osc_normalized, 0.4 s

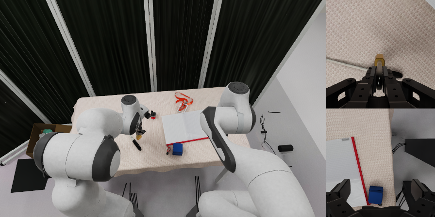R 334 -252 314, 1 -2 -100, -100 -1 -1, 85. L 427 163 117, 1 -2 -100, -66 -75 1, 8. Camera -105 11 1156, 56 0 -83, 0 -100 0

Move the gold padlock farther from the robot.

[0.000, 0.000, 0.000, 0.000, 0.000, 0.000, -1.00, 0.001, 0.000, -0.012, 0.000, 0.000, 0.000, 1.00]
